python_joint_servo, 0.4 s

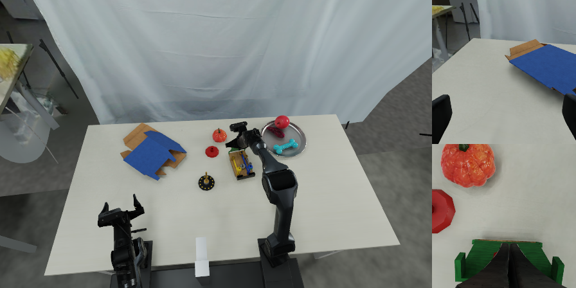R joints -14 116 -86 0 40 0, 481 -169 112, 43 9 -90, 22 -97 0, 0. L joints 14 1 -1 -1 21 2, 170 334 170, 92 30 -25, 31 -95 -2, 100. Camera -149 -11 1054, 56 -4 -83, -3 -100 3
right.servo_j([-0.243, 2.026, -1.510, -0.005, 0.695, 0.002])
right.gripper.move(0.000)
left.servo_j([0.236, 0.026, -0.024, -0.010, 0.359, 0.033])
left.gripper.move(0.100)

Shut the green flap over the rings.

right.servo_j([-0.244, 1.979, -1.343, 0.004, 0.668, -0.005])
